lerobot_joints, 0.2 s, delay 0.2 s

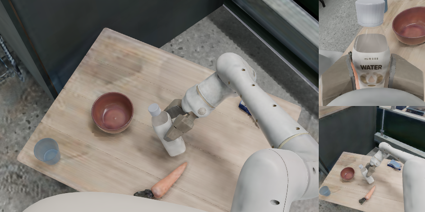R joints -3 61 38 56 19 84 -79, 559 31 149, -44 67 -60, 89 27 -36, 62. Camera 105 -13 1272, 42 6 -90, 13 -99 0
{"j1.pos": -3.4, "j2.pos": 61.5, "j3.pos": 38.0, "j4.pos": 56.3, "j5.pos": 18.6, "j6.pos": 84.4, "j7.pos": -79.1, "grip.pos": 49}

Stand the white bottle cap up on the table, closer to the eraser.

{"j1.pos": -11.3, "j2.pos": 66.7, "j3.pos": 39.2, "j4.pos": 50.0, "j5.pos": 26.0, "j6.pos": 84.6, "j7.pos": -95.8, "grip.pos": 18}
